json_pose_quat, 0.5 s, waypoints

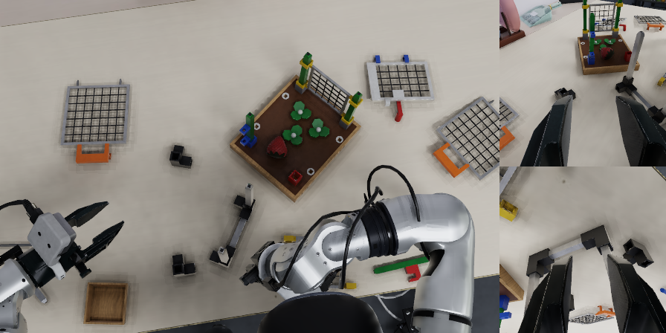R 178 40 92, 16 28 -95, -62 77 12, 26. L 253 248 174, 58 -76 -28, -80 -60 0, 33. Camera 81 62 938, 29 -2 -96, -8 -100 0
{"right": {"position": [0.178, 0.040, 0.092], "rotation": [0.122, -0.320, 0.933, 0.108], "gripper": 0.026}, "left": {"position": [0.253, 0.248, 0.174], "rotation": [0.265, 0.717, -0.358, 0.536], "gripper": 0.033}}

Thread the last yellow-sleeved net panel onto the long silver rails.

{"right": {"position": [0.163, -0.009, 0.052], "rotation": [-0.147, 0.045, 0.988, 0.010]}, "left": {"position": [0.253, 0.248, 0.175], "rotation": [0.263, 0.717, -0.358, 0.537], "gripper": 0.034}}
